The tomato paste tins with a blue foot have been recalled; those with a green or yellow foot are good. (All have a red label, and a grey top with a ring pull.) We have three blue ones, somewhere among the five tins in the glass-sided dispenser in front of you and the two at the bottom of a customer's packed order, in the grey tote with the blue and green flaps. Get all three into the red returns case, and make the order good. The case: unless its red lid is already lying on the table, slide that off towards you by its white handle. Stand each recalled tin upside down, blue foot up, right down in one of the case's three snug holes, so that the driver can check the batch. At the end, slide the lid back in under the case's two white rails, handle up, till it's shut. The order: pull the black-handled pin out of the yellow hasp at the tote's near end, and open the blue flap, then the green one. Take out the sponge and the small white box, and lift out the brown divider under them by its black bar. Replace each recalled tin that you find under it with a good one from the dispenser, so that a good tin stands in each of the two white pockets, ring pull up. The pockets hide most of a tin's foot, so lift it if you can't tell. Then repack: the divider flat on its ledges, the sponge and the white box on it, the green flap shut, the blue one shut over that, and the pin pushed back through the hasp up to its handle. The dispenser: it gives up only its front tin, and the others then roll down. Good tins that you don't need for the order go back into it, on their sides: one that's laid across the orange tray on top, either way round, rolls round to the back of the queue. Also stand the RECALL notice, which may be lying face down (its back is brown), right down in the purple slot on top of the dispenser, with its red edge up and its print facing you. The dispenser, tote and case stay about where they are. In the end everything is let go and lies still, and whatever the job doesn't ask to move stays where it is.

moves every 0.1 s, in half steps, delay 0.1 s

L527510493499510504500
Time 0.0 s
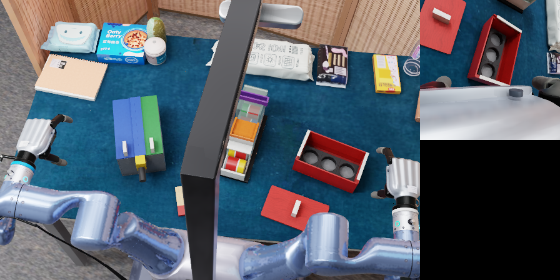C561 R609809397457577547512453588099e619743318 L402806418565573521510465593098e380732351

L555518487499522508500
L561520487497522506500
L559520487497522506500
L565522484497524508500
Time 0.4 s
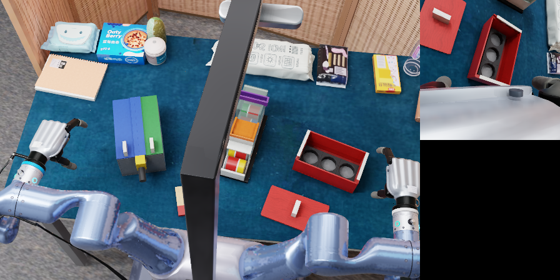C561 R609809397457577547512453588099e619743318 L411809416563577512524466591098e380733352

L559520485499522506500
L559520485497522506500
L565524484497524508500
L561520485497522506500
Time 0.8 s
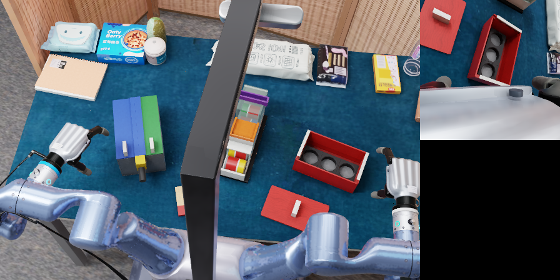C561 R609809397457577547512453588099e619743318 L423813413559581501541470586098e381734356

L561522485497522506500
L565524484497526508500
L559522485497524506500
L557524487497522508500
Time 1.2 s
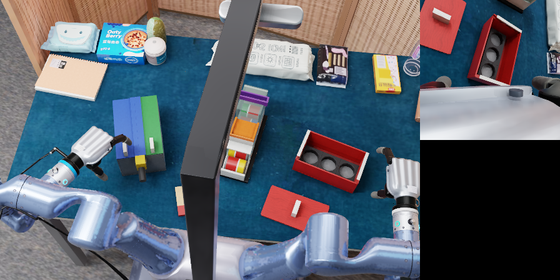C561 R609809397457577547512453588099e619743318 L435818410553584490557474578098e381735360

L563530486497524508500
L559526485497522506500
L553528487499524508500
L559534489499526508500
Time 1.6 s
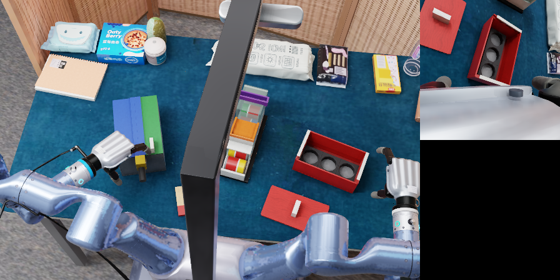C561 R609809397457577547512453588099e619743318 L446823407546587481570479569098e383737366

L553530489499524506500
L549534490497522508500
L551540492499526510500
L547536492499522508500
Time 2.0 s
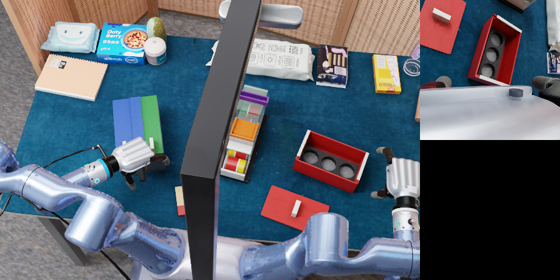C561 R609809397457577547512453588099e619743318 L457830405537589472581484556098e385741373

L546536494499522508500
L551542492499524510500
L546538494499522508500
L546538494499524508500
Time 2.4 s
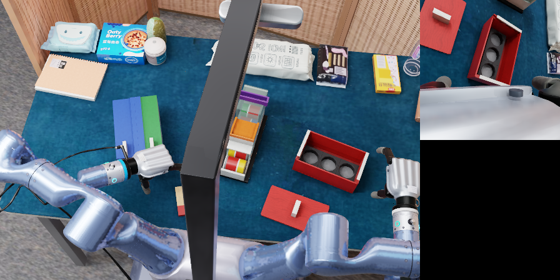C561 R609809397457577547512453588099e619743318 L468838403526590466590489542098e390746381

L546540494499524510500
L543536493499522508500
L524522499501512506500
L518518500501510506500
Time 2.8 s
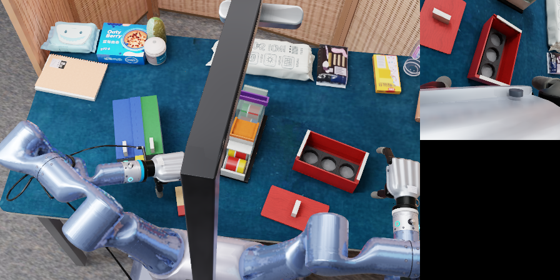C561 R609809397457577547512453588099e619743318 L476845401516591462596495528098e396751388

L522520497499510504500
L524518497500512504500
L516516500500510504500
L514512500500506502500
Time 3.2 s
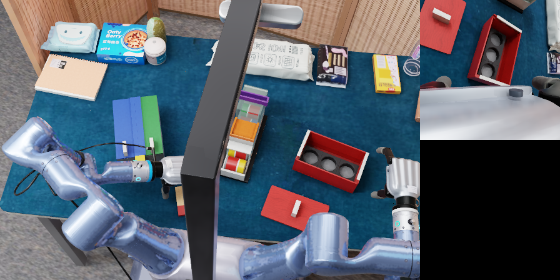C561 R609809397457577547512453588099e619743318 L480848400511591461598498521098e400753392

L510510501500506502500
L510510499500506502500
L510510499500506502500
L510512497500506504500
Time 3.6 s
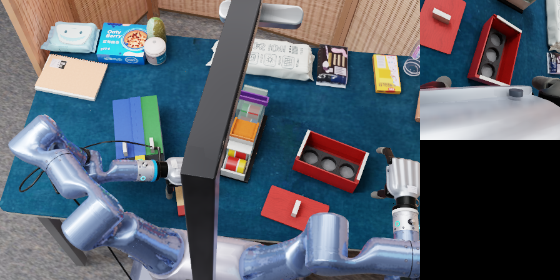C561 R609809397457577547512453588099e619743318 L483850400508591460598499517098e403754394

L506508499
L502504502
hold
hold
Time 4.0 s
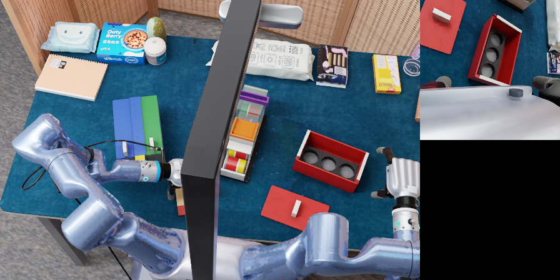C561 R609809397457577547512453588099e619743318 L484851400506592460599500515098e405755395

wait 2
L498524500
L494548501
L490550499
L492540503
L496520500500500500462
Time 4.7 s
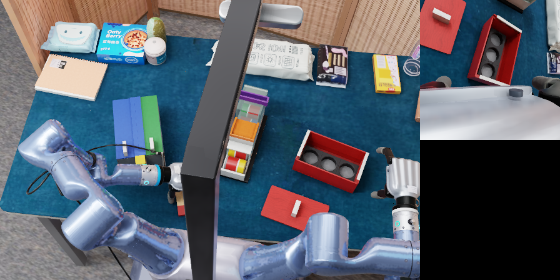C561 R609809397457577547512453588099e619743318 L484859400506591460599500515098e406761395

L496508499500500500462
L498500500500500500483
L498500498500500500483
L498500498500500500483
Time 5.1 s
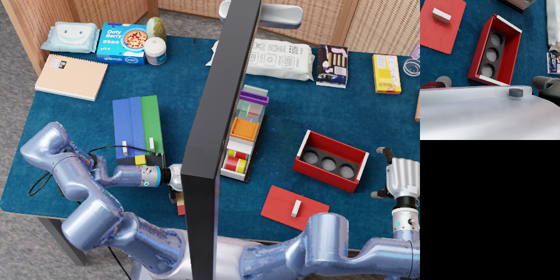C561 R609809397457577547512453588099e619743318 L483861400506591460599500515083e406762395

L500486498
L500470498
L502450498
L502440498
L503462496
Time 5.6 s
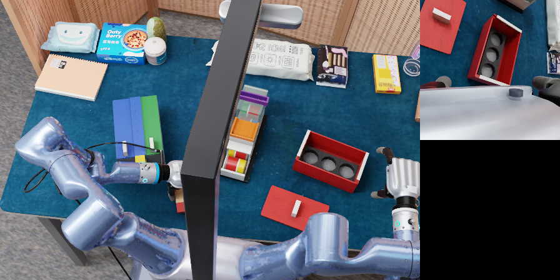C561 R609809397457577547512453588099e619743318 L483854401506592460599500516082e405757395

L503488496
hold
hold
hold
R470498506507496495460 L523482507492496497490
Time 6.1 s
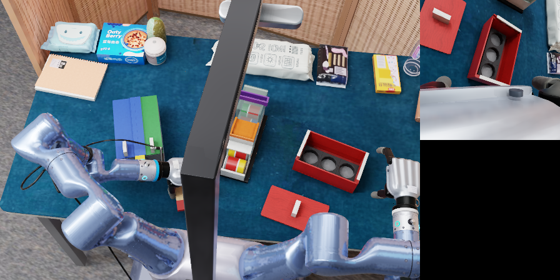C561 R609809397457577547512453588099e619744318 L483851400506592460599500515082e405753395

R441494511513490490460 L544466517485490492490
R425492513517486492460 L557454523485490490490
R429490515517488490476 L555456521483490490490
R427490515517488490489 L555456523483490490490
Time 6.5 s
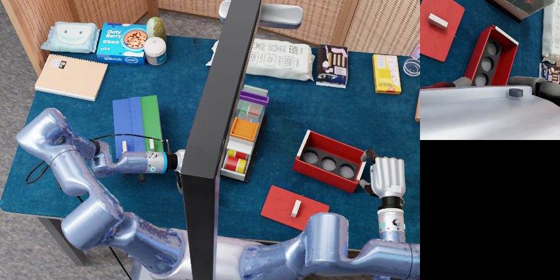C561 R598808398460576551503445584039e619750318 L492844403514586451597497522082e408751398

R427488515517488492500 L553458524485490490490
R427490515517488492500 L554458526485490490490
R427490515517486490500 L556458525485488490490
R427490515517486490500 L556460525485488492490
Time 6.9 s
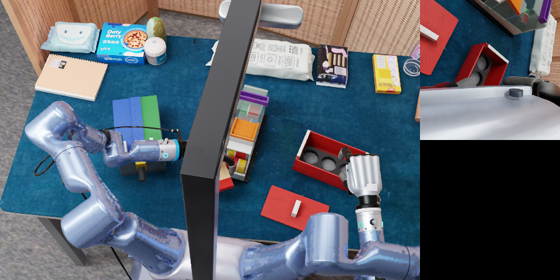C561 R584807401462573556492436577033e619760319 L503836408524577442595493531082e413749400

R429492515517488490500 L555458521483490490490
R427492515517488490500 L557456521483490490490
R427492515517486490500 L554458526485488492490
R427492515517486490500 L555458523485490490490
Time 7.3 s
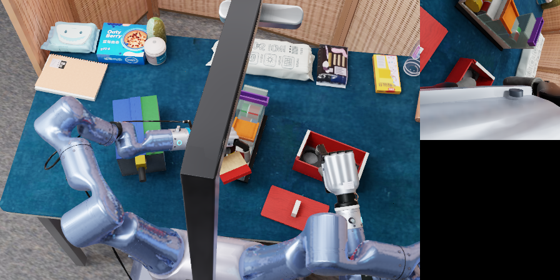C561 R569805404462569562480429568033e617770323 L514827413535567435591492540082e417747403

R427492515517488490500 L555458521483490490490
R433492514515488490500 L551462522485490492490
R457494509509492493500 L532476514491494495490
R466496506507494495500 L526480511493494495490
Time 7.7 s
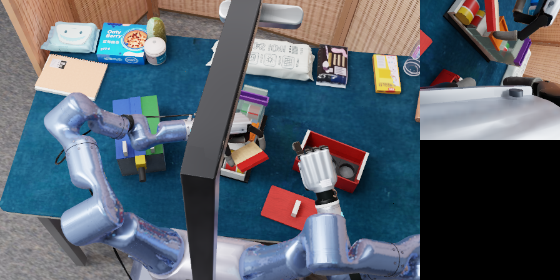C561 R556804407462565566470424558033e614777327 L524819417543557430588491547082e422746404

R466496506507494495500 L526480513491494495490
R465496506507494495500 L526480511493496495490
R472496505507494495500 L522484511496496497490
R478496505506496497500 L517488508496496499490
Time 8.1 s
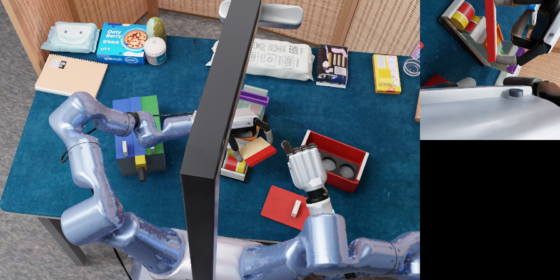C561 R550803408462563567465423553033e612780330 L529816419548552429586491551082e424746405

R482498504504498498500 L513490506496496499490
R482498504504498498500 L511492505
R484498504504496498500 L511492505498498498490
R486498504504496498500 L511490505496498497490
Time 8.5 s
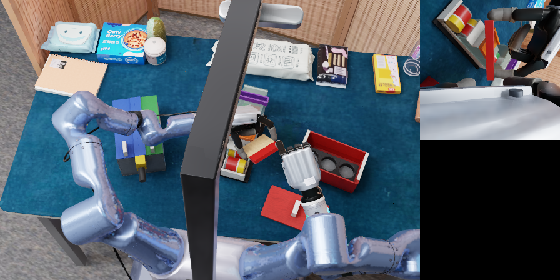C561 R546803409462562568462422550033e611782331 L531814420550549429584491553082e425746405

R486498504504498498500 L511492505
R490498503 L507496505
R494498501 L504498501
L500500502
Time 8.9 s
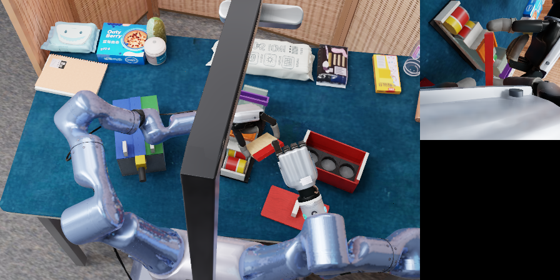C561 R544803409462561569461422548033e610783332 L533813421551547428584491554082e426746406

hold
hold
R492512515
R487520526
R487522528
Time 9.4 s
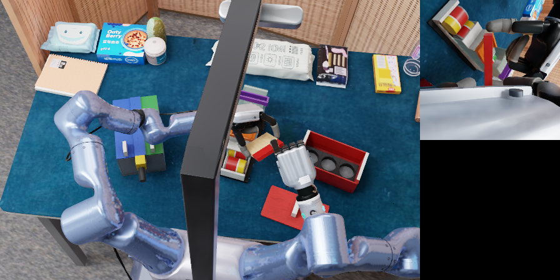C561 R543804411462561569461421548033e609784333 L533813421551547428584491554082e426746406

R492514519
R494512515
R494512515
R494512513
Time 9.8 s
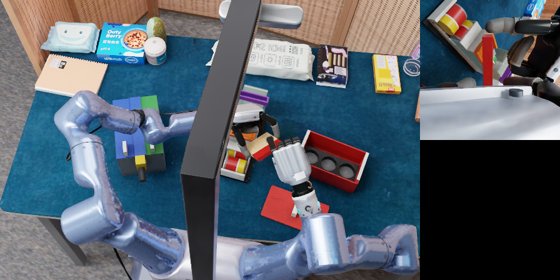C561 R541807415462561569461421548033e607787336 L533813421551547428584491554082e426746406

R496510513
R496508513
R495508511
R495510511
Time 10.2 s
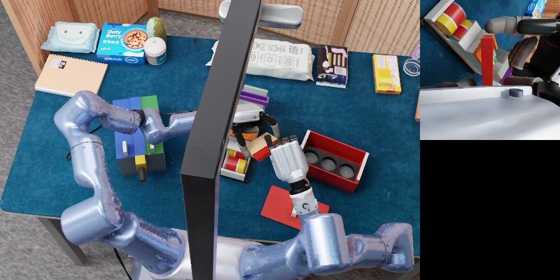C561 R540809417462561569461422548033e605789338 L533813421551547428584491554082e426746406

R497506506500500500469
R500502502500500500469
R500500500502500500495
hold
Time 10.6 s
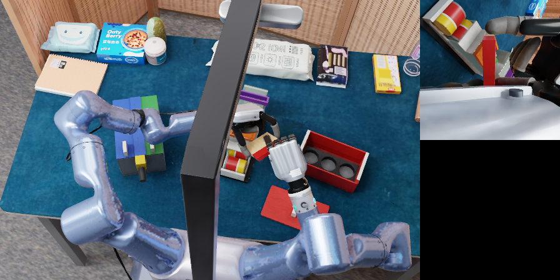C561 R540810418462561569461422548009e604790339 L533812421551547428584491554083e426746406

hold
hold
hold
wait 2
L500500500500500500521
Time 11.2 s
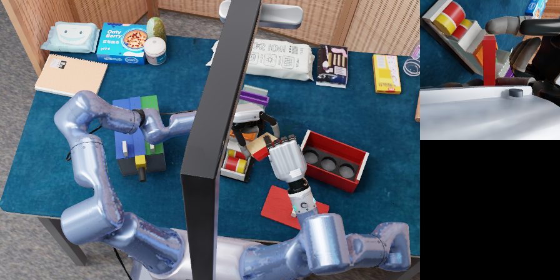C561 R540810418462561570461421548009e604790339 L533812421551547428584491554083e426746406

L500500500500500500521
L500500500500500500513
L500500500500500500505
hold
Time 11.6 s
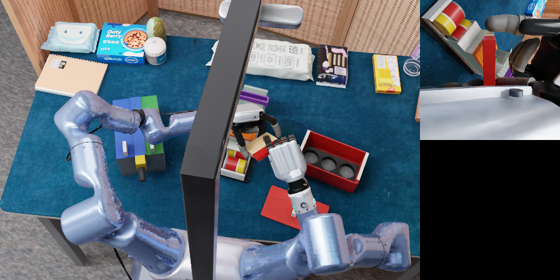C561 R540810418462561570460421547009e604790339 L533812421551547428584491554091e426745406

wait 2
L482486520
L465474541
L469482540
L458496521513502504460
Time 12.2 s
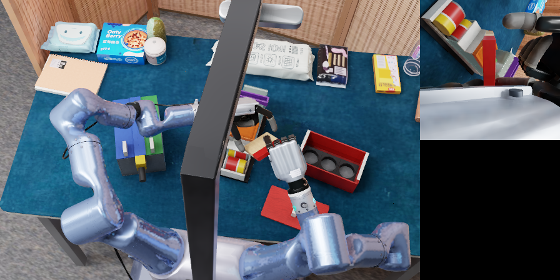C561 R540810418462561570461421547009e604790339 L529809425551547428584491554092e425742405

L439502510517506508460
L455502508509502505468
L457512493511504507490
L445518481517508508495
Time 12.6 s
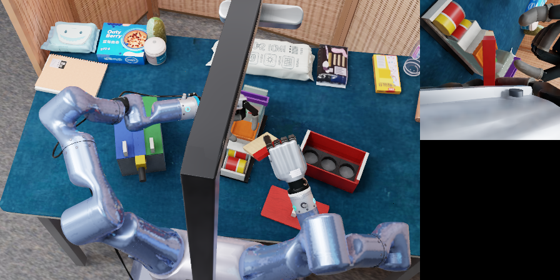C561 R540810418462561570461421547009e604790339 L520809428547556432585490551046e420738403

L433520482519508510500
R498494531494508499496 L437520480517508510500
R497488559488516497496 L437520478517508510500
R495484571486518498496 L437522478519508510500
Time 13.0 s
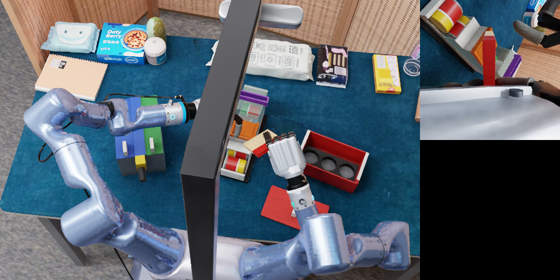C561 R540809422466563570462423551009e604790340 L508813425539568438589489544043e414736400

R496492547490512499496 L458516483513504504500
R494492547490512499496 L458514483511504505500
R495490561488516497496 L445518481517508508500
R492484569488518499496 L435522478519508510500
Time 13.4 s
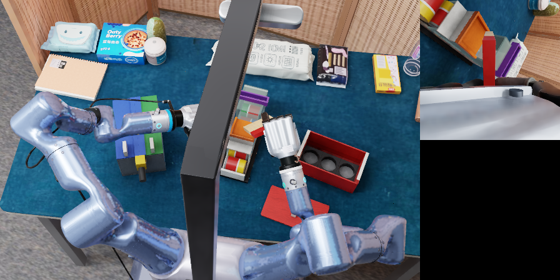C561 R539807434475569568467428561009e601791344 L498817421532578446592489539043e408735396

R494490547490512499496 L458514483511504507500
R493490543490512501496 L458514483511504507500
R495490557488518497496 L443518481519508508500
R490486564486518500496 L431524476519508510500
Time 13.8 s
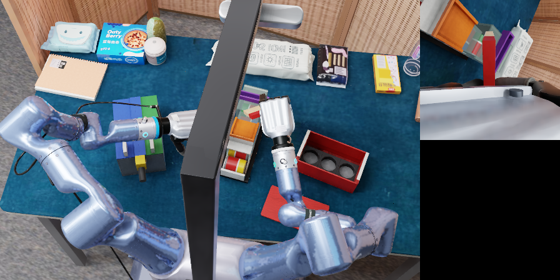C561 R539805445484575565473434570009e596793349 L487820419524586455594491533043e403733392

R490492537490510501496 L460514485509504505500
R494494531490512501496 L462512485511504505500
R497496539488518497496e460492553 L447516480519506508500
R491490545486520500496e452482568 L431524476519506510500
